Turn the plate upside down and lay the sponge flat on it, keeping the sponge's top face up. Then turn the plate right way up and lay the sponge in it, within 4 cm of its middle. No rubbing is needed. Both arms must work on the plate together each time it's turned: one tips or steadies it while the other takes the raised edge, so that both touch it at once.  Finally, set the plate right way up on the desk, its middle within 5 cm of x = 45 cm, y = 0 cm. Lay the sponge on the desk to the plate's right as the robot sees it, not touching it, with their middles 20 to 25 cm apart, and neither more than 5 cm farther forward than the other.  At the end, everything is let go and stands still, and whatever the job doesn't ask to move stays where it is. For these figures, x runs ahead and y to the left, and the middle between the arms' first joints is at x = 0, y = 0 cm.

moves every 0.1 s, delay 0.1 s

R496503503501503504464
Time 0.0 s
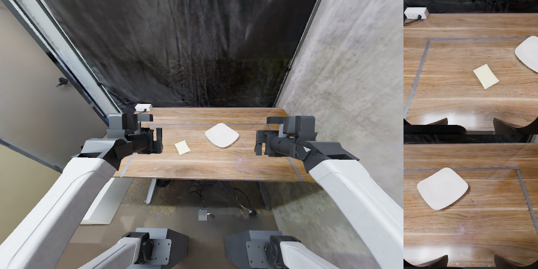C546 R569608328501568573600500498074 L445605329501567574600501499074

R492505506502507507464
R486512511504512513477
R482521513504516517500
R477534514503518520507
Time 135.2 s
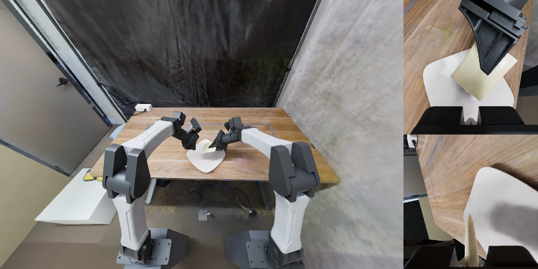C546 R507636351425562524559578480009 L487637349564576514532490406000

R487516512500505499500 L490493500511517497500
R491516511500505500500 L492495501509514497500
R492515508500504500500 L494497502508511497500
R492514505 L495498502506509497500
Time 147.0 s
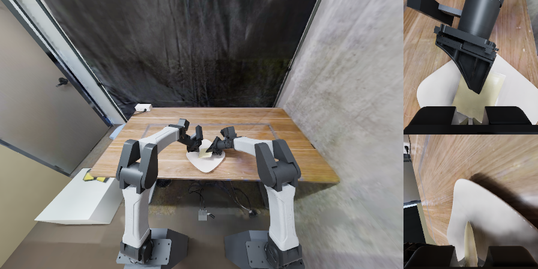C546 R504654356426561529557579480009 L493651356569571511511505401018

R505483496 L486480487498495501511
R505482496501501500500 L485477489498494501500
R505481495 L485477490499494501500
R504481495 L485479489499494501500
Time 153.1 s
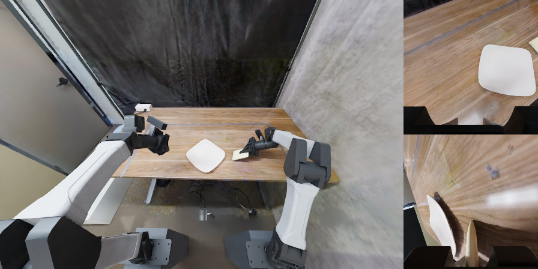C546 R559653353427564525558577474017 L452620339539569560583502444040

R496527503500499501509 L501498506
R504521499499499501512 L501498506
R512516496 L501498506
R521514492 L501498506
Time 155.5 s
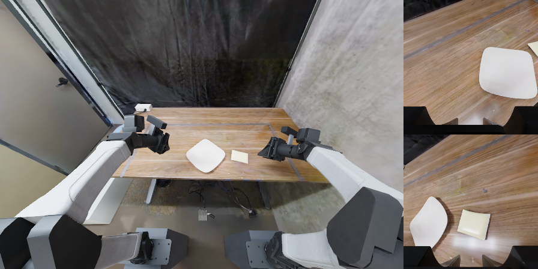C546 R577629335462565565587548503035 L452619340540568562583503444040

R510496504505504485500
R509498503504504487500
R508501503503503488500
R507501502502502491500
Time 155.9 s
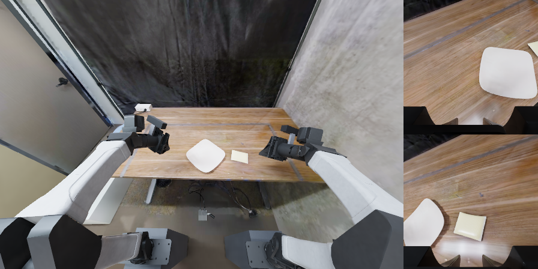C546 R577626334471566569592539502035 L452619340540568562583503444040

R507500502501502493500
R506498502500501495500
R505500502500501495500
R504501502500500496500
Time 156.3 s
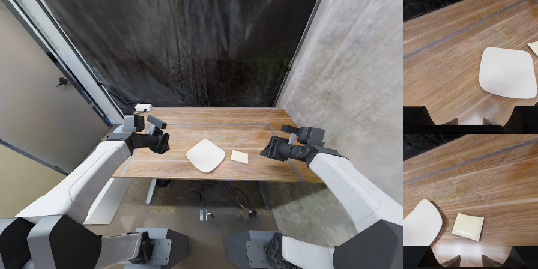C546 R578625334474566571593536501035 L452619340540568562583503444040

R504501503500500496500
R504502503500500496500
R504502503499500496500
R504502503499500496500
R504502503499500496500
R504502503500500496500
R504502503500500496500
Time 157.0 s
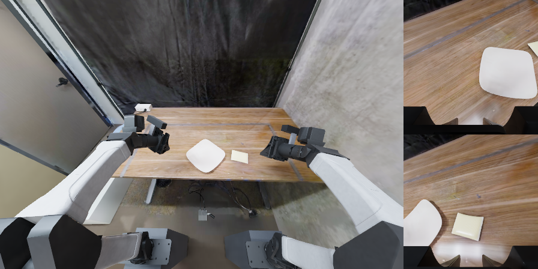C546 R578624334475566571594535501035 L452619340540568562583503444040

R503501503500500497500
R503501503500499497500
R503501503500499497500
R503501503500499497500
R503501503
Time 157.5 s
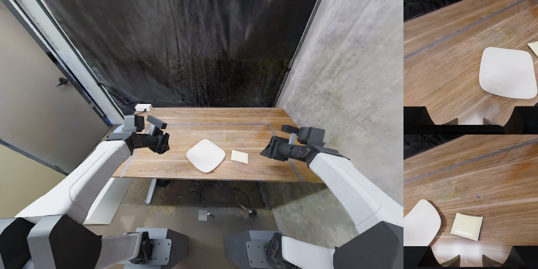C546 R578625334475566571594534501035 L452619340540568562583503444040

R502501503
R502501503
R502501503
R502501503
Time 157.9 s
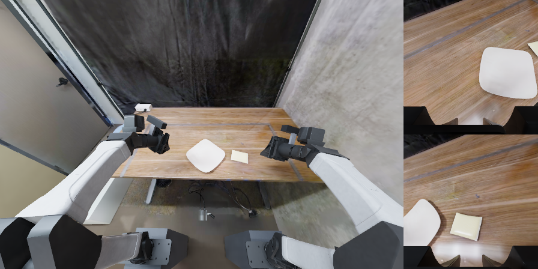C546 R578625334475566571594534501035 L452619340540568562583503444040

R502501503
R502501503
R501500503
R501501502
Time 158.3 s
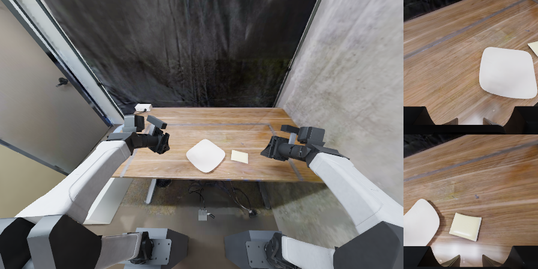C546 R579624334476566571595532502035 L452619340540568562583503444040

R500503501
R500504500
R500504500
R500504500
R500504500
R500504500
R500504500
R500503500
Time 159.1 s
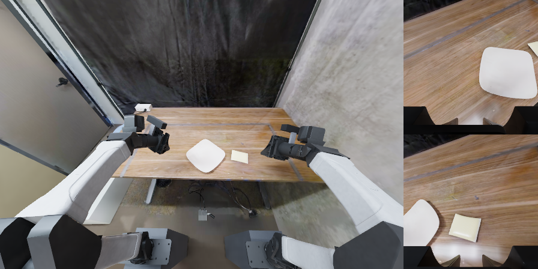C546 R579624334476566571595532502035 L452619340540568562583503444040

hold
hold
hold
hold
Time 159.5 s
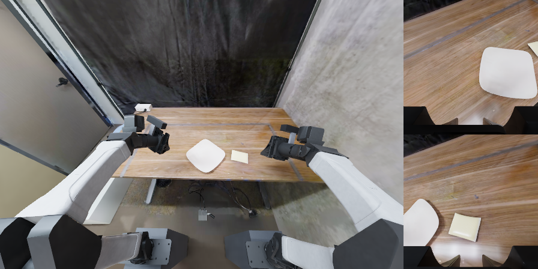C546 R579625334476567571595532502035 L452619340540568562583503444040

hold
hold
hold
hold
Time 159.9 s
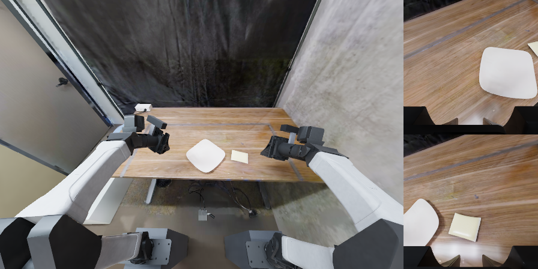C546 R579625334476567571595532502035 L452619340540568562583503444040

done
